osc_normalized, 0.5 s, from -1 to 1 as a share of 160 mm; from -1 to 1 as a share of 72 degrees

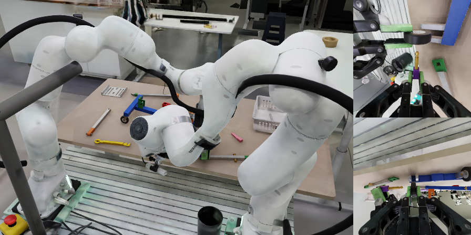R 175 -74 62, 68 -19 -70, 26 96 0, 12. L 171 -168 51, -52 -4 -85, 83 -22 -50, 13. Camera -731 -326 829, 80 24 -55, 29 -96 0

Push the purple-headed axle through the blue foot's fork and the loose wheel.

[0.000, 0.000, 0.000, 0.000, 0.000, 0.000, 1.00, 0.013, 0.046, -0.092, 0.000, 0.000, 0.000, 1.00]
